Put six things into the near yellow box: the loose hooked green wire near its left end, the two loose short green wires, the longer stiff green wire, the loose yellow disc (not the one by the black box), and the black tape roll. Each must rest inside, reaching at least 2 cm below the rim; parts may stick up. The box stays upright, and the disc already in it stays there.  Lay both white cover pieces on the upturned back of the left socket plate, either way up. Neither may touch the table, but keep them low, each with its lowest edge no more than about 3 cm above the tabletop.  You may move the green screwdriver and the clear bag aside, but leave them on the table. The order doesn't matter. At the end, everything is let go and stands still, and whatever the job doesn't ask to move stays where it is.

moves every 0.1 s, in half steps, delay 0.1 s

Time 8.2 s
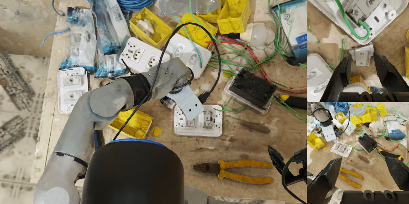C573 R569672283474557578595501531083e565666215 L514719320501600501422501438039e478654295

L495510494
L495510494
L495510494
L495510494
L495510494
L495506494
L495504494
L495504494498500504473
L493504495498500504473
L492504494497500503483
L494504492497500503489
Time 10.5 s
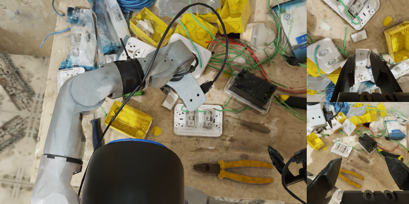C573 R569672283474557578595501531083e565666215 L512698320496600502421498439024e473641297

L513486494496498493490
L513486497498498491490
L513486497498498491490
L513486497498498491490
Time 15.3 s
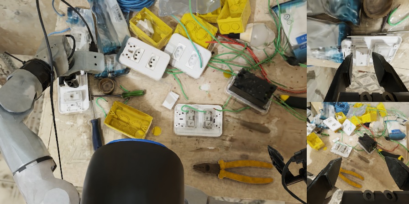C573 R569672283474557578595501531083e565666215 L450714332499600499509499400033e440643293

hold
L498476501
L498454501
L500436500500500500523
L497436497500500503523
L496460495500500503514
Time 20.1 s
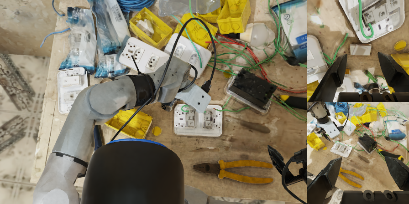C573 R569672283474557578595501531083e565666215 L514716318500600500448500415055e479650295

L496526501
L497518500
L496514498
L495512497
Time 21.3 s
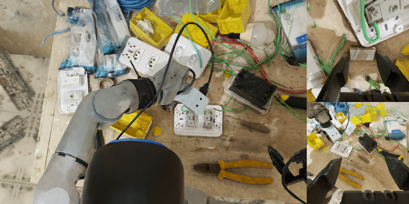C573 R569672283474557578595501531083e565666215 L513720319500600500447500415045e480653294

L499502498500500500486
L499502498500500500486
L499502498500500500486
L499482498
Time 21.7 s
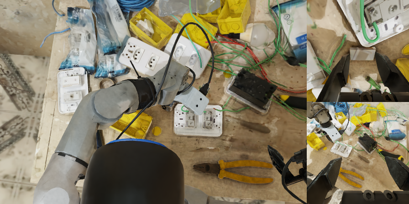C573 R569672283474557578595501531083e565666215 L513720319500600500447500415044e479653294

L499464498
L502448499
L506442495
L506440492
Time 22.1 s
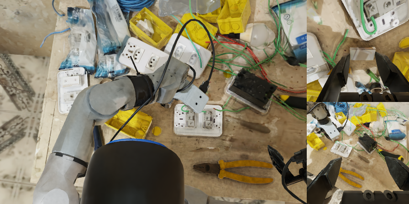C573 R569672283474557578595501531083e565666215 L513715320498600503446502416044e478649295

L507442489495496497490
L508442488492496496490
L508442488492498496490
L508460491493498495490
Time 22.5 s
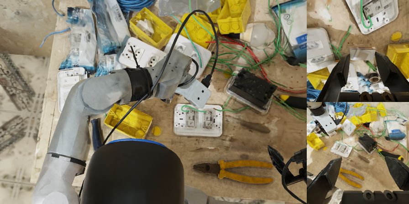C573 R569672283474557578595501531083e565666215 L513706320498600504446502416044e477643296

L507478489495498497490
L508490491495498497490
L506490492495496497490
L508492494495498497490
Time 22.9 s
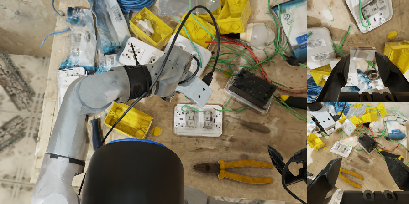C573 R569672283474557578595501531083e565666215 L512703320498600503446501416044e476641297

L508492494496498495490
L506494495
L505496496
hold
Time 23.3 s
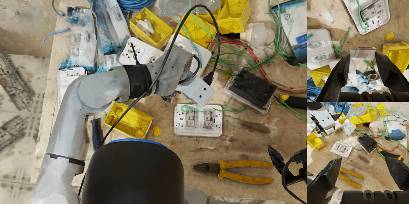C573 R569672283474557578595501531083e565666215 L513702319499600501447500415044e476641297

hold
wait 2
L498498504e498500501
L493498511503502500490e494498502
L487498524509506498490e485498504
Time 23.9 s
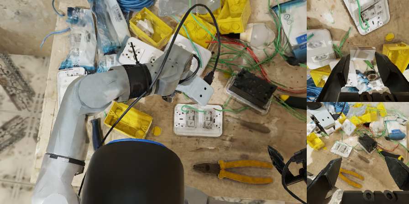C573 R569672283474557578595502531083e565666215 L513702319500600501447501415044e476640297

L478498539513512497490e475498505
L467498551517518499490e467498507
L460498561521524500490e461498507
L449500564524528501490e455498506
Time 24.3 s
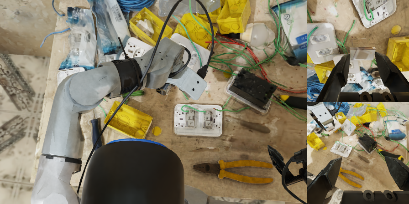C573 R569672283474557578595502531083e565666215 L510701325503600505443506418044e471640298

L440500562523532502490e449496504
L432502555522534505490e444496503
L424506546519536507490e442498499
L416510534516538510490e439498496
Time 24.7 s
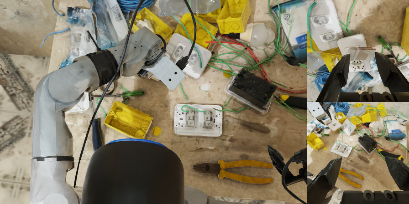C573 R569672283474557578595502531083e565666215 L499700335506599516432516428044e462638298

L410512521512540511490e438498492
L404516508508542512490e437496488
L403520493502542514490e439498484
L400524478496540514490e442498481
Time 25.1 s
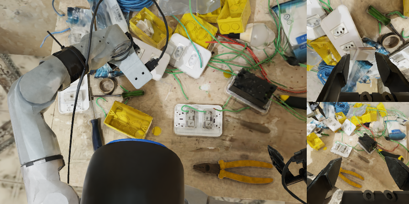C573 R569672283474557578595502531083e565666215 L484700339506598521419518444044e451637296

L399524465492536515490e445498478
L400526453489534515490e448498476
L405528444483532514490e452500475
L410526437482528513490e458500475
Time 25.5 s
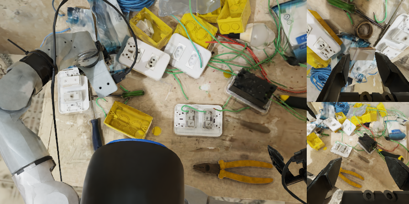C573 R569672283474557578595502531083e565666215 L467703334505599516410511458044e441637292

L417524436481524511490e464500476
L426522437481520511490e469500479
L441520443481518508490e477502483
L451516452484514509490e483502486
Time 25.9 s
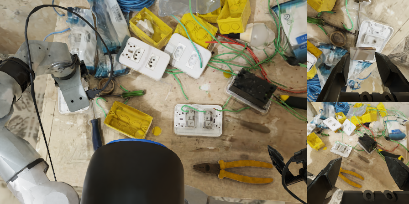C573 R569672283474557578595502531083e565666215 L454705324503600506405505468044e435636288

L466514466490510506490e489502491
L478512480495506507490e495502497
L484510487497506505490
L489508493497504505490
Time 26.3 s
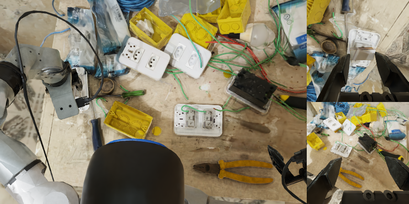C573 R569672283474557578595502531083e565666215 L451706320502600501404502472044e432636286

L489506496497504505490
L490506495498502507490
L492506494
L493506495
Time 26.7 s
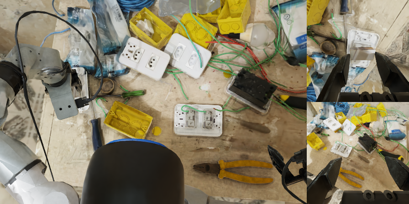C573 R569672283474557578595502531083e565666215 L450706319502600500404502472044e433636287

L492504499
L494502500
hold
hold
